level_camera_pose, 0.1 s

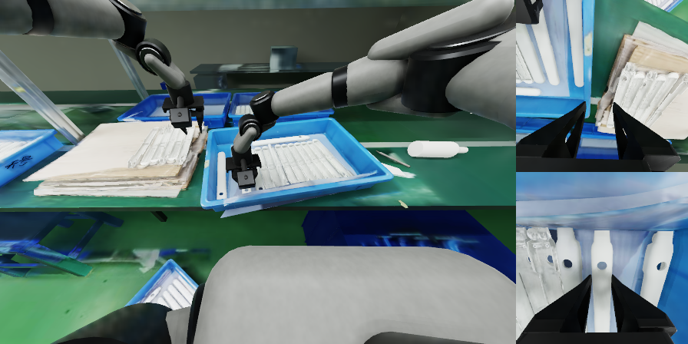R -45 371 311, 3 99 -14, -98 1 -18, 30. L -211 234 422, -7 100 7, -97 -5 -25, 42. Base. Camera 396, -1 71 70, 100 1 0
R489593328503599486402501482030 L447558356493600507403495475042 B500500500

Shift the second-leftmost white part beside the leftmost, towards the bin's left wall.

R488593328503599486402501482012 L447558356493600507403495475043
